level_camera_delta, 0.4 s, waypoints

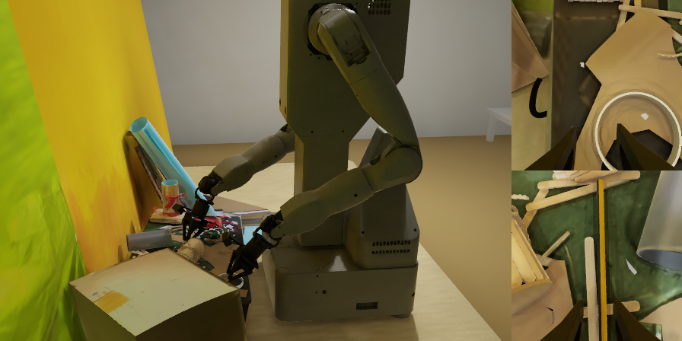R -250 941 1844, -39 83 -40, -60 10 79, 24. L -79 919 1554, -65 75 -7, -10 0 99, 33. Base. Camera 979, 0 34 94, 100 0 0

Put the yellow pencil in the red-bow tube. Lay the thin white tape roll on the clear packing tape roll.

R498511498500499498496 L509521501500500494501 B500500500
